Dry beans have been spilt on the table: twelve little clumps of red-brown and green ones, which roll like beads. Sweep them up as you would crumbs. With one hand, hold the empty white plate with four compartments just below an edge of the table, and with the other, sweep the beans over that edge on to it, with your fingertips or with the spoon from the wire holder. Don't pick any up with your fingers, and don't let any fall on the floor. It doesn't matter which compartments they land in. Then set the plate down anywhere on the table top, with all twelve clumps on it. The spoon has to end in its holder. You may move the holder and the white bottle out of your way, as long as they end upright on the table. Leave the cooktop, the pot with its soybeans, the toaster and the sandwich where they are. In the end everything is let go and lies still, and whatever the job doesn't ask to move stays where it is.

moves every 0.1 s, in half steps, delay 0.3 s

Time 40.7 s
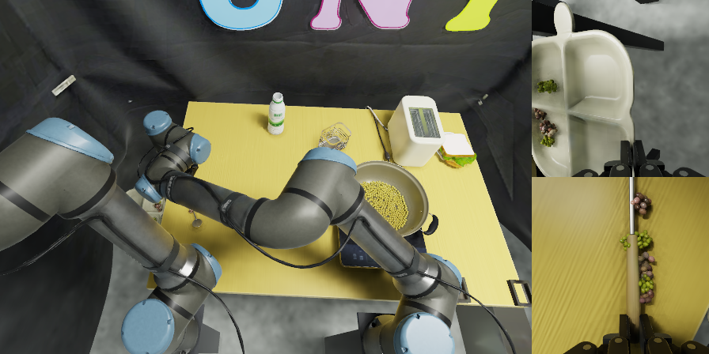C560 R430743383504599490407500463012 L376749365550587499413550502005

R468504486
R466502487500504500490
R466502485
R468504484498504498490
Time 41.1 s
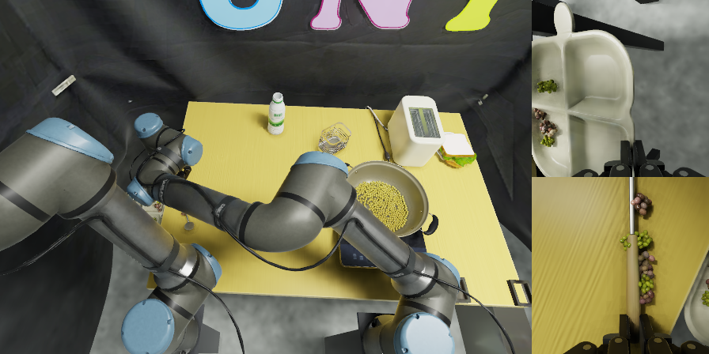C560 R425743381504599490406500465012 L376749365550587499413550502005

R468504484
R468504486498504500490
R466502485500510500490
R466502485500520500490
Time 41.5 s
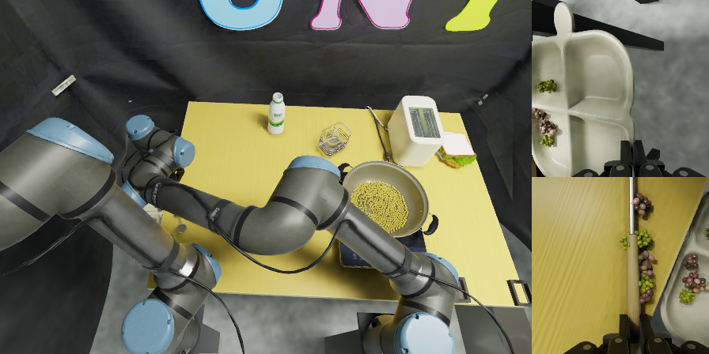C560 R419743379504599490406500467012 L376749365550587499413550502005

R466502485500524500490
R477504489500518500490
R477504489500522500490
R473504488500528500490
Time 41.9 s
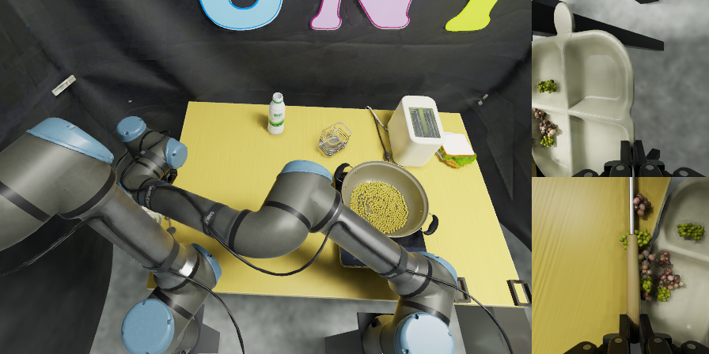C560 R413743377503599490403500475012 L376749365550587499413550502005

R473504488498528500490
R481480490498514498490
R490460494
R519442502
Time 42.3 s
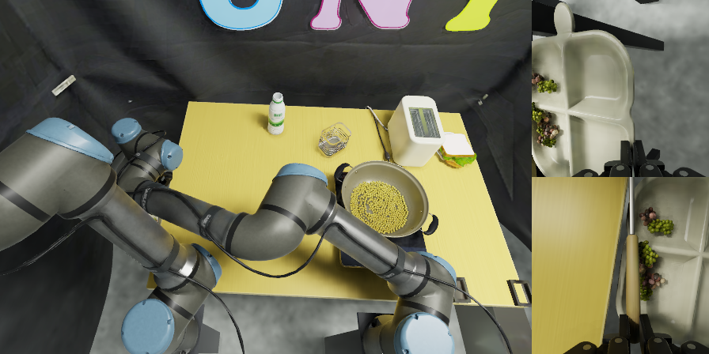C560 R409743376501599490401500490012 L376749365550587499413550502005

R547444510
R569440518
R568434522
R567436518
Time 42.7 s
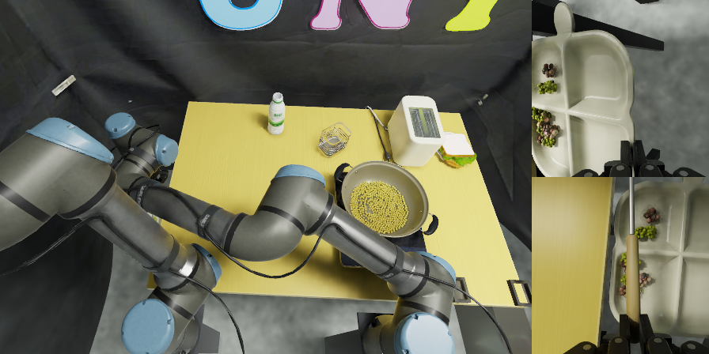C560 R409737375501599489400501494012 L376749365550587499413550502005

R567436518
R567436518
R568436520
R543458511
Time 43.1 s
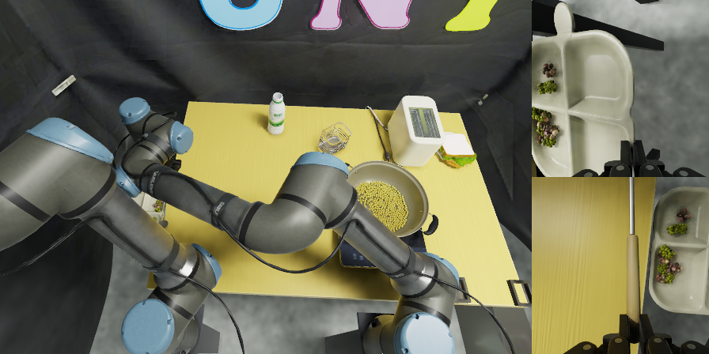C560 R422726379501599489400501494012 L376749365550587499413550502005

R517480504
hold
hold
hold
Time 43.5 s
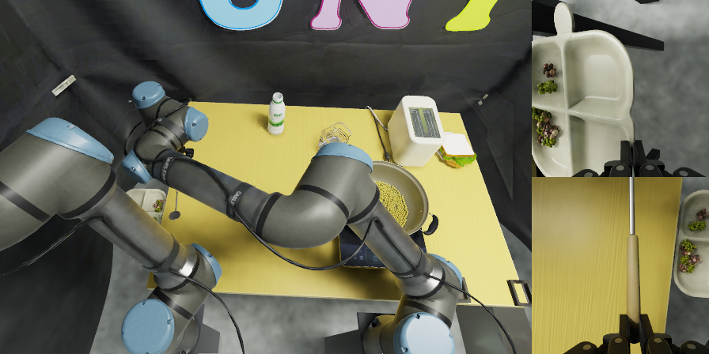C560 R432716382501599489400500494012 L376749365550587499413550502005

hold
R502500500
R507498505500498502490
R514496509499494504490
R522490518495490507490
R530486524493486508490
R537484529494484510490
R546482533494480511490
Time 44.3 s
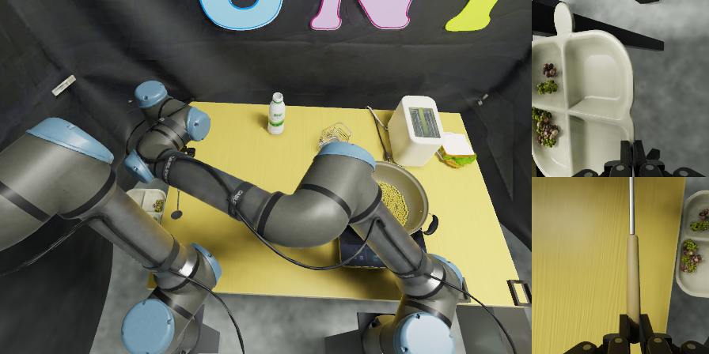C560 R433716382500599488400499491012 L376749365550587499413550502005

R553480536493478514490
R559478538493474516490
R564474541494472520490
R569472542494470522490
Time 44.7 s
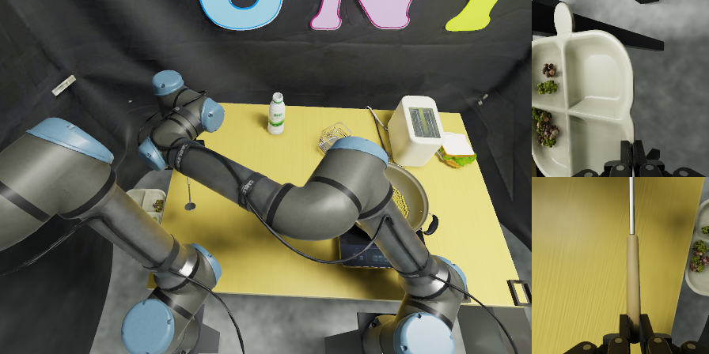C560 R440714388496599484402493481012 L376749365550587499413550502005

R573470545495470524490
R579468544497468525490
R583466543500466527490
R587464543502466530490
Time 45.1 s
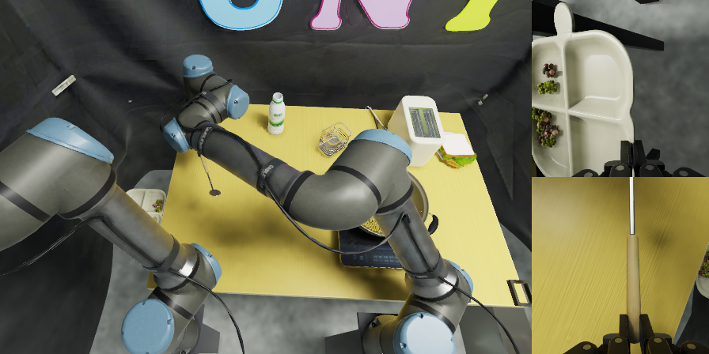C560 R451710395487597479409480464012 L376749365550587499413550502005

R589462542503466532490
R593462541505466534490
R594458539509464533490
R596458536514466534490
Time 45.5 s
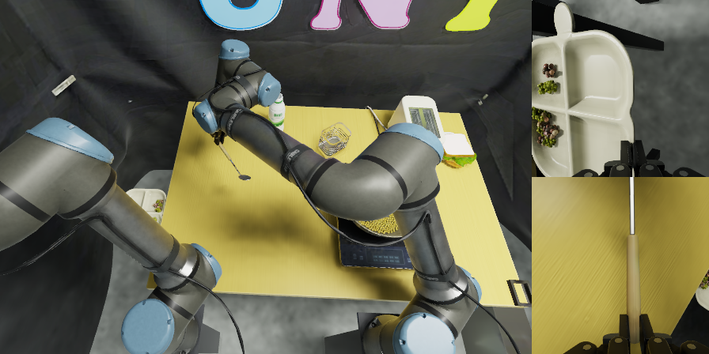C560 R466704403476594475423466447012 L376749365550587499413550502005

R595456533515466533490
R597458530518468535490
R596456528522468534490
R595456524524470534490
